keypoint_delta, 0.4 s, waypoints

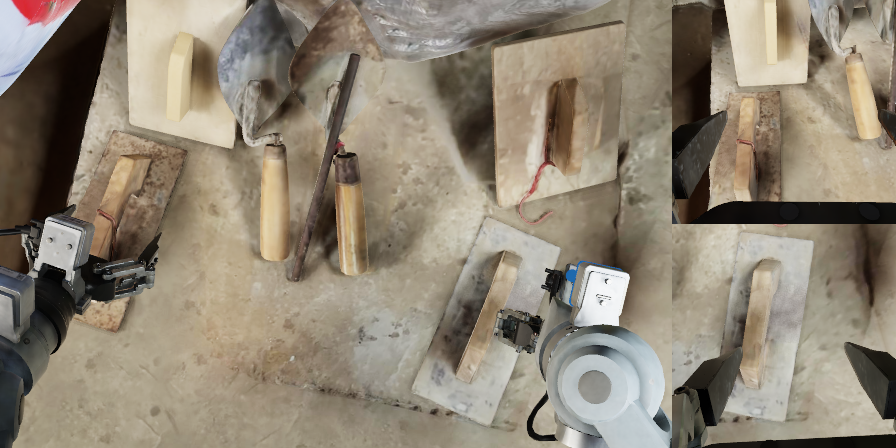R 235 1055 234, 4 93 36, 97 4 -22, 76. L -238 968 333, 26 58 77, 95 -1 -32, 101. Camera 1189, 0 95 32, 100 0 0

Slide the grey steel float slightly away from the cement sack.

R478523548513516462487511447
